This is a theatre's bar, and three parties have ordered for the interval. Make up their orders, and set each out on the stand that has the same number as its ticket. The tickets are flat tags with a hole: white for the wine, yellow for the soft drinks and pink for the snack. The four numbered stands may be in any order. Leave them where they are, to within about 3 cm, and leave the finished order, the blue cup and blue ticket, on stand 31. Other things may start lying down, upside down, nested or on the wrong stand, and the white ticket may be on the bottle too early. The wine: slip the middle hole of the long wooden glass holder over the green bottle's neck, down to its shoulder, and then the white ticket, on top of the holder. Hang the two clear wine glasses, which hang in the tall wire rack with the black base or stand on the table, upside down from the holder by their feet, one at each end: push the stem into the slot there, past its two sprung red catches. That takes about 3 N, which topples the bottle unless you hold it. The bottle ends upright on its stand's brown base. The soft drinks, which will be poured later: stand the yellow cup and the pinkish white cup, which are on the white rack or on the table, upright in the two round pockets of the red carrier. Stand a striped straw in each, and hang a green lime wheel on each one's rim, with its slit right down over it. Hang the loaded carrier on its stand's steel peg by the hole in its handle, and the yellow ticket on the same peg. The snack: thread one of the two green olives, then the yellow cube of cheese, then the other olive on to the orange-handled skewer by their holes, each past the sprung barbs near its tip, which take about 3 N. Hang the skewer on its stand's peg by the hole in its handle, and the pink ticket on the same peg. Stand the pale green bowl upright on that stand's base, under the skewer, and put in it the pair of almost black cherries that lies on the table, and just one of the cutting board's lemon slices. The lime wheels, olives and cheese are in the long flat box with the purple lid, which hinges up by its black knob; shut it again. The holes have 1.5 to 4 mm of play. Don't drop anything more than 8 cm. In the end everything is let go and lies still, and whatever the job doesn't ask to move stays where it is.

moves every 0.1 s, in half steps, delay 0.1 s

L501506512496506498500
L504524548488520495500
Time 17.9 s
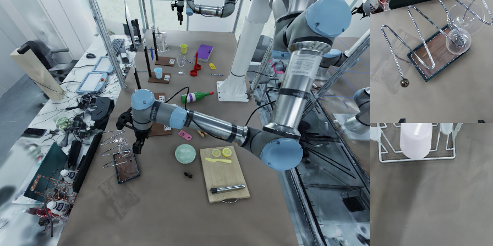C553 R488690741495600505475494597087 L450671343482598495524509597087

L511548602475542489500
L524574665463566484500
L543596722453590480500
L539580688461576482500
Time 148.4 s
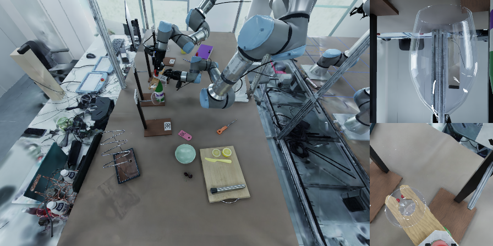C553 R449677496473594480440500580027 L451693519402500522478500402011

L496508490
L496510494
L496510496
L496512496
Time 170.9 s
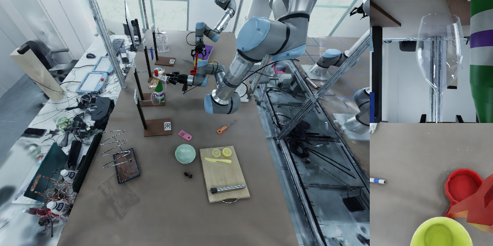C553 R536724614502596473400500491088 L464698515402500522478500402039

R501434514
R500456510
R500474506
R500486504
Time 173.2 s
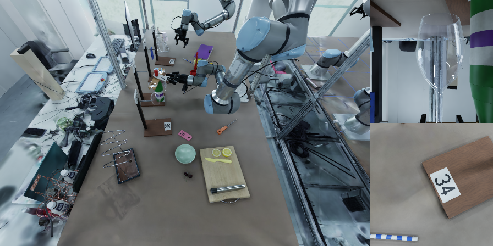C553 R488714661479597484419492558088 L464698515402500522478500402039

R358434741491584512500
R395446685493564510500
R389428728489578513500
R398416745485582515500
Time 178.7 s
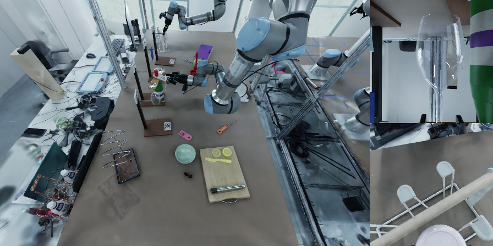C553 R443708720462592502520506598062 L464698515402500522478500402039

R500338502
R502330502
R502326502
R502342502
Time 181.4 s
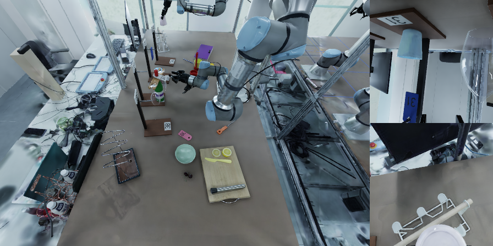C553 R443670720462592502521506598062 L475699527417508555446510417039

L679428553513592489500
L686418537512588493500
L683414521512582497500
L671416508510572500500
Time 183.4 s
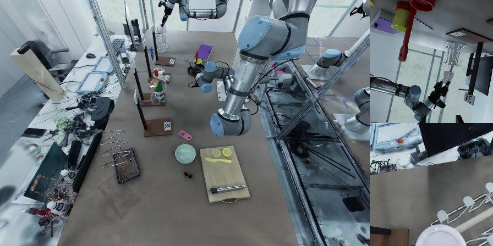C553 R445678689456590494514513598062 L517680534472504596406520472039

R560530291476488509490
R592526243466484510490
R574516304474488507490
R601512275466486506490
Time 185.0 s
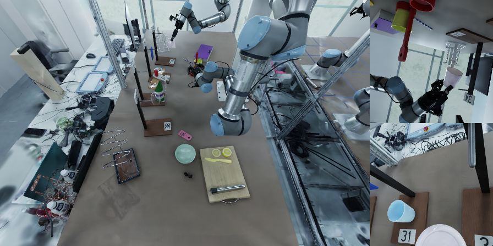C553 R470683627453580462500543590062 L517680534472504596406520472039

hold
R501500482498498498490
R515498431486494497490
R537496358470490495490
R569490280451486490490
R608480218435480483490
R595482265445484485490
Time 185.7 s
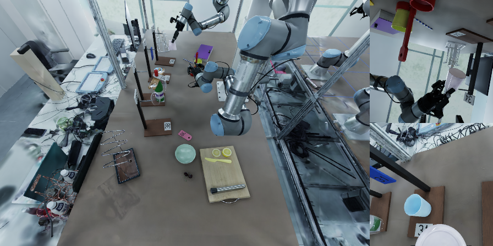C553 R474682612456576452498552585062 L517680534472504596406520472039

R624472246439482477490
R597478317455486482490
R624466300447484475490
R642458299444482471490
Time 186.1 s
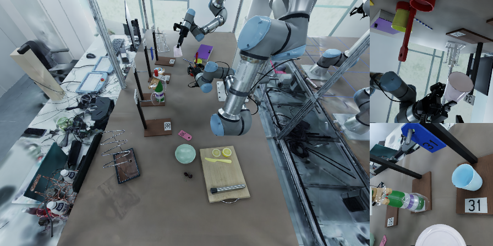C553 R487679583465565432497572570062 L517680534472504596406520472039

R651452304442480467490
R630458339452482470490
R593468391467488478490
R557482437481492487490
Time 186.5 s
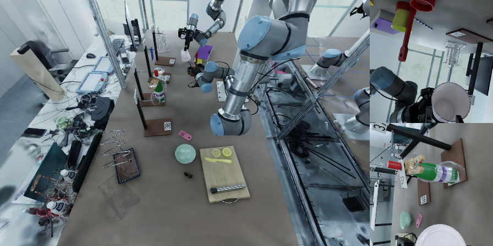C553 R504674560478551417502585552062 L517680534472504596406520472039

R530490468490496493490
R513496485496498496490
R506500492
R502500496
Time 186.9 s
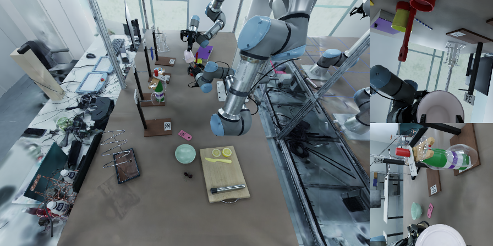C553 R509672554482547413504588547062 L517680534472504596406520472039

hold
hold
hold
hold
L497500512500502502540
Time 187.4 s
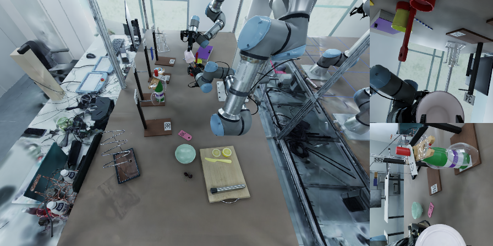C553 R509672554483547413505588547062 L517680534472504596406520472039

L493500522502504504540
L488500533502504504540
L487498529502504504540
L487496529502504502535
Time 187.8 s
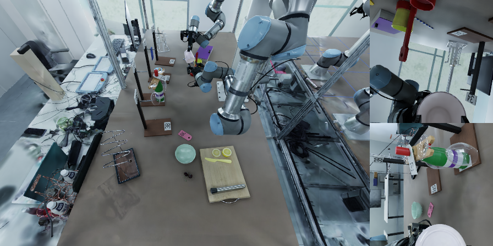C553 R509673554483547413505588547062 L517680536473504596406519473059

L487496529502504502521
L487494529502504502508
L487494529502502502508
L487494527
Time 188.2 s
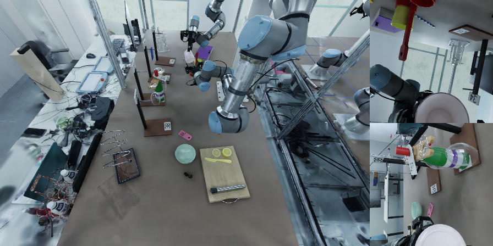C553 R509673554483547413505588547062 L515680540475503597405519475086

L487496527
L489496525500502502500
L489496521
L491496518
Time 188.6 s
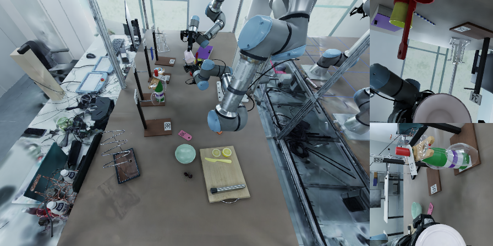C553 R509673554483547413505588547062 L514679543476502597405518476087

L493496514
L493496512
L493496512
L493496510
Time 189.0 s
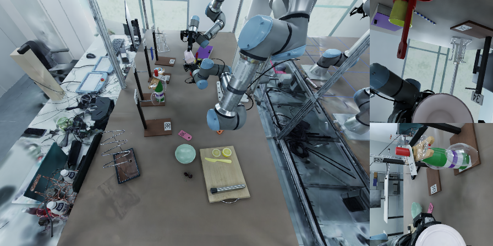C553 R509673554482547413505588547062 L514679545476502597404518476087

L493496510
L494496510
L494496508
L494496508
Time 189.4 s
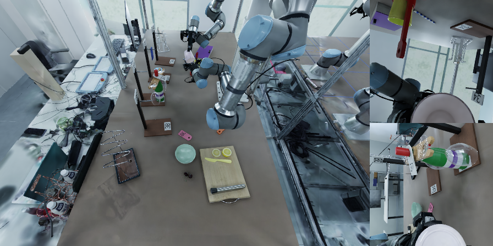C553 R509673554482547413505588547062 L513678546476502597404518476087

L494496506
L494496506
L494496506
L494496506
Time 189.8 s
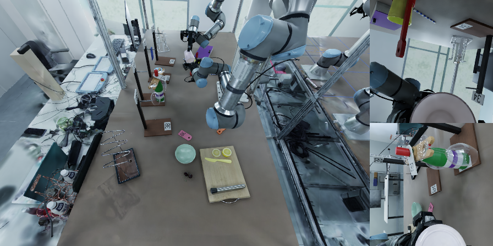C553 R509673554482547413505588547062 L513678547476502597404518476087

L496496506
L496496506
L496496506
L494496506
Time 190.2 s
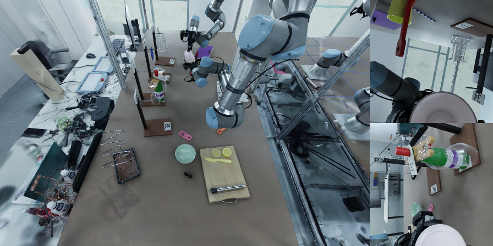C553 R509672554482547413505588547062 L513677548476502597404518476087

L494498506
L496498504500500500460
L496500502500500500460
L496500500500500500460
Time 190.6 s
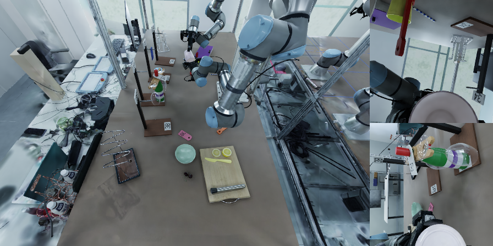C553 R509672554482547413505588547062 L512677549476502597404518476087

hold
L498498500500500500460
L498498500500500500460
L498498500500500500460
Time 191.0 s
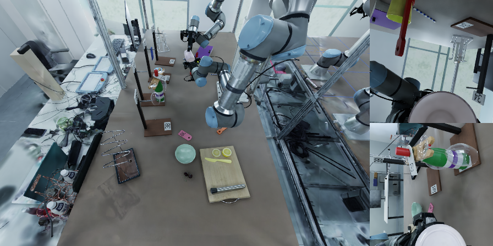C553 R509672554482547413505588547062 L512677549477502597404518477076

hold
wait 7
R502502500500500500519
R502502500500500500519
R502500500500500500519
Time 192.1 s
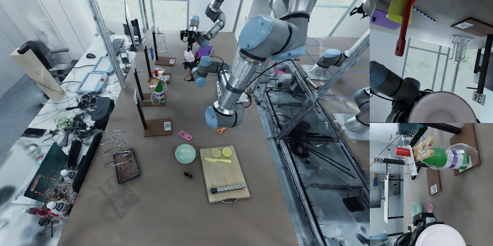C553 R509672554482547413505588547062 L512677549477502597404518477076

R502500500500500500519
R500500500500500500513
hold
hold
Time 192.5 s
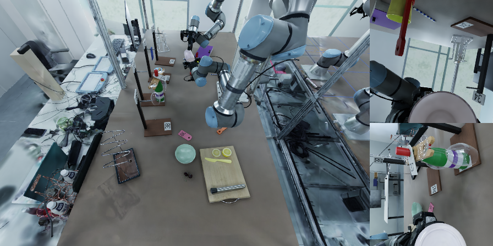C553 R509672554482547413505588547080 L512677549477502597404518477076

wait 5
R500498506 L504504494
R503496512 L505506488
R503492516 L507510482
R505490520 L509512480
R505486520 L509514480
R505488518 L509512480
R503488516 L509510484
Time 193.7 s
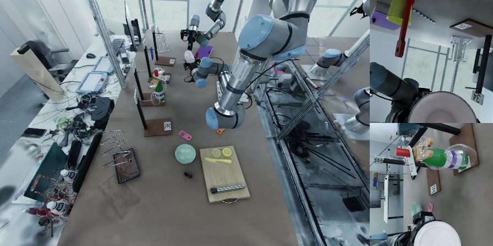C553 R509672556482547414505588547080 L512678546476502597404518476076

R503490514 L509510484
R503490514 L509510486
R503490512 L507508488
R503492512 L507508488
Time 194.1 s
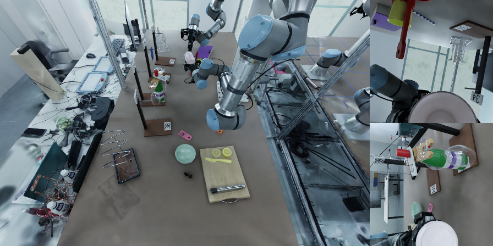C553 R510671558482547414505588547080 L513679545476502597404518476076

R502492510 L507508490
R502492510 L507508490
R502492510 L506506490
R502492508 L506506492
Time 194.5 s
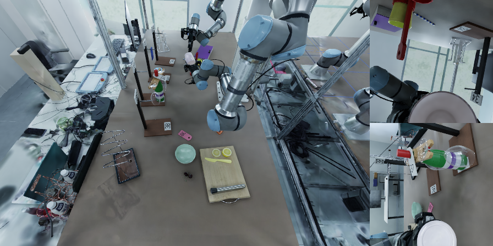C553 R510670559482547413505588547080 L513680543476502597404518476076

R502492508 L506506492
R502494508 L506506492
R502494508 L506506492
R502494508 L506506492
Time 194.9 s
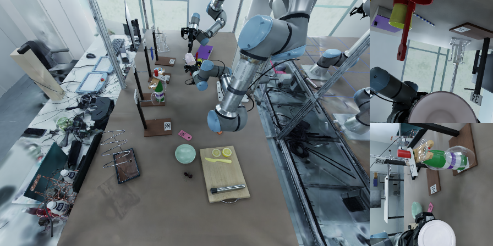C553 R510670560482547413505588547080 L514680542476502597404518476076

R502494508 L506506494
R502494506 L506506494
R502492506 L506506494
R502492506 L506504494
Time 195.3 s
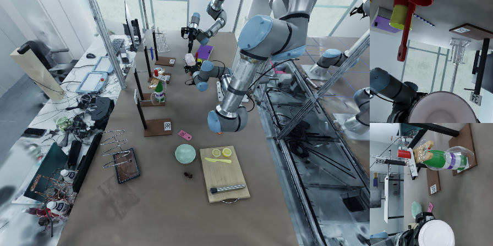C553 R510669561482547413505588547080 L514681541476502597404518476076

R502494506 L506504494
R502494506 L506504494
R502496504 L504504496
R502496502 L504502498
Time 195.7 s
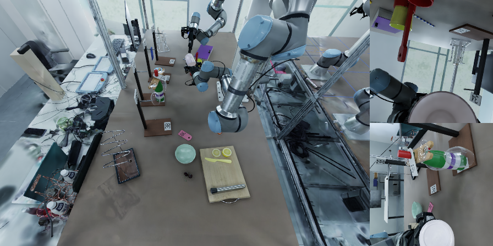C553 R510669561482547413505588547080 L514681541476502597404518476076

R502496502 L504502500
L504502500
L504502500
hold
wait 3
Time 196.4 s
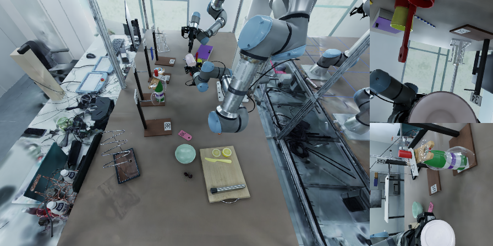C553 R511668562482547413505588547080 L515682541477502597404518477076

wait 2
R504506500500502498500
R516522501504506490500
R538548502509514478500
R564578507518522463500
R595608515528532449500
R626632530537540440500
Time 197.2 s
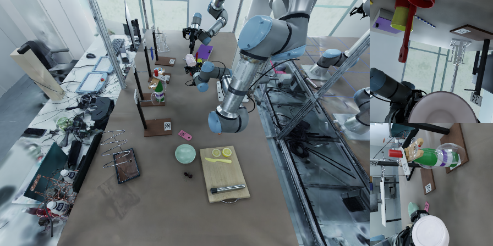C553 R515673562482551416514586549080 L515682541477502597404518477076

R655648550547546434500
R680656575555552431500
R699652604565554433500
R659614588552540449500
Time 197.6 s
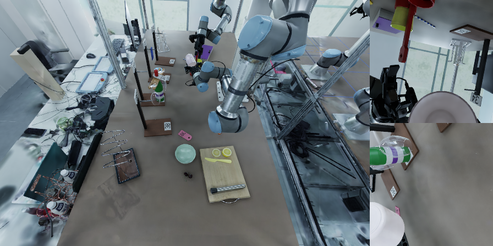C553 R532690567484569430545568557080 L515682541477502597404518477076

R666602610558540455500
R669584632564538461500
R678572659574538464500
R679554681581536470500
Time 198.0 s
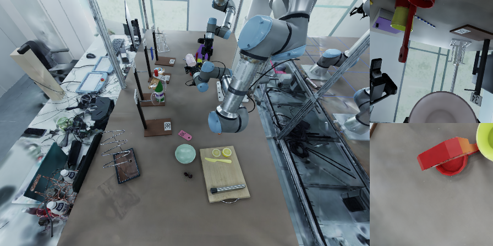C553 R552704580490587452568541560080 L515682541477502597404518477076

R666530692581530478500
R642506691578524488500
R615486679570518495500
R586472656560512501500
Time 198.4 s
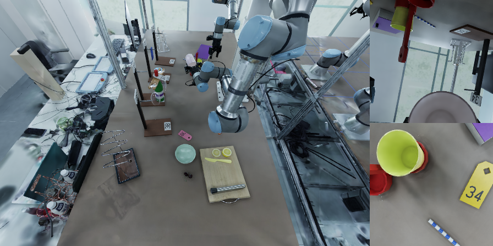C553 R575709605496599488580510559080 L515682541476502597404518477076

R560468627548506504500
R539472592534502504500
R523480559522500503500
R512488535512500501500
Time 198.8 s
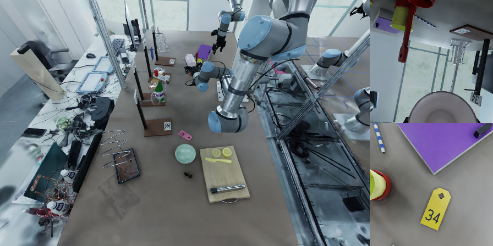C553 R582705619495600507582500557080 L515682541476502597404518477076

R507494518506500502500
R504498510
R502498504
hold
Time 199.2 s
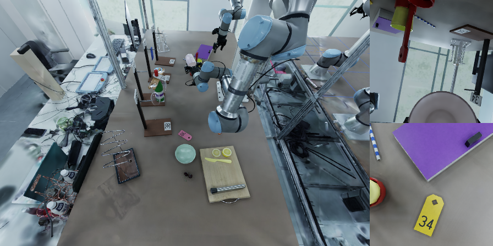C553 R582705621494599509582499557080 L515682541476502597404518477076

hold
R505510514506500500500
R517532551520498503500
R529560605539496510500
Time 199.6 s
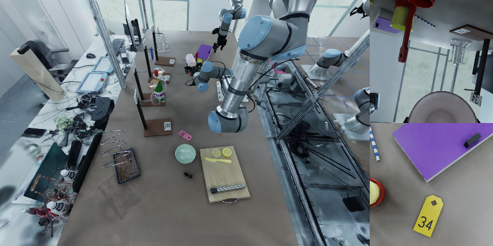C553 R583705622494599510582499557080 L515682541476502597404518477076

R538586666557490523500
R537596716570478537500
R522588743575462550500
R510562694558464543500
